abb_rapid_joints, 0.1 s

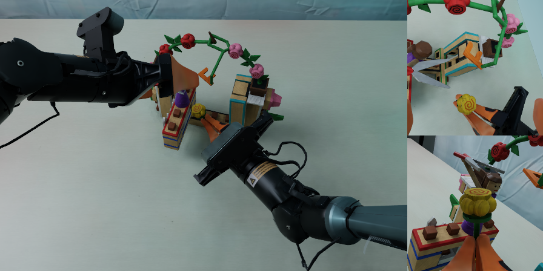R joints 47 93 -26 17 -52 -26, 306 -32 171, 81 56 -20, 59 -74 32, 4. L joints -25 83 -68 -48 44 8, 316 39 275, 39 -70 -60, -29 -71 64, 99. Camera -11 -3 706, 48 -3 -88, -2 -100 2
T_ROB_R: MoveAbsJ [47.1,92.8,-25.6,16.6,-51.6,-25.6], vmax, fine, tool0;
T_ROB_R: g_MoveTo 3.8;
T_ROB_L: MoveAbsJ [-24.7,82.6,-67.5,-47.6,43.6,8.4], vmax, fine, tool0;
T_ROB_L: g_MoveTo 99.2;

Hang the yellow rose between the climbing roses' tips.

T_ROB_R: MoveAbsJ [46.5,91.1,-24.7,21.3,-54.6,-17.7], vmax, fine, tool0;
T_ROB_R: g_MoveTo 0.0;
T_ROB_L: MoveAbsJ [-24.5,82.6,-68.0,-47.5,42.4,8.5], vmax, fine, tool0;
T_ROB_L: g_MoveTo 99.8;
